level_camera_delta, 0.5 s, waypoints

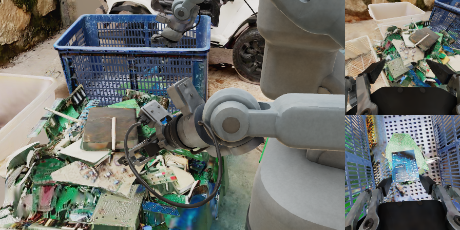R -51 706 1513, -32 94 10, 19 -5 98, 72. L -83 505 664, -61 61 50, 61 -4 79, 101. Camera 859, 0 53 85, 100 0 0

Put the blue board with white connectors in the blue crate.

R496536507503502497459
